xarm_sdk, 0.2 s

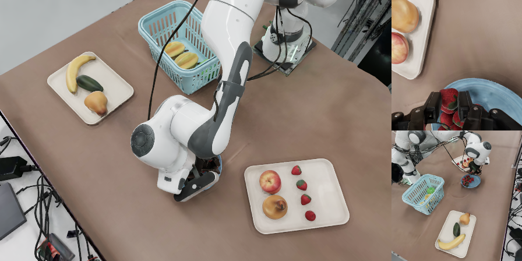R 604 218 72, -38 24 -89, 86 -25 -43, 23. Camera 839 410 966, -31 -34 -89, -74 67 0
arm.set_servo_cartesian([604.2, 217.9, 72.4, -154.0, -6.4, 70.6])
arm.set_gripper_position(315)

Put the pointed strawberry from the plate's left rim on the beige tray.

arm.set_servo_cartesian([574.4, 249.7, 93.0, -157.6, -6.3, 72.1])
arm.set_gripper_position(0)
